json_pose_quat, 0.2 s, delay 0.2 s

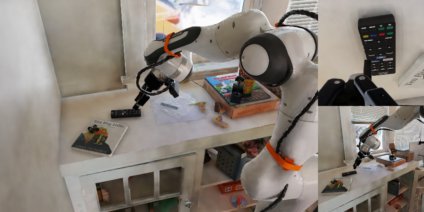R 645 69 71, 33 47 -82, -77 64 7, 60. Camera -165 555 714, 66 -49 -57, -60 -80 0
{"arm": {"position": [0.645, 0.069, 0.071], "rotation": [0.258, -0.395, 0.868, 0.155], "gripper": 0.060}}

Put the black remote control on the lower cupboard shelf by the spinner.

{"arm": {"position": [0.661, 0.059, 0.084], "rotation": [0.284, -0.458, 0.827, 0.159]}}
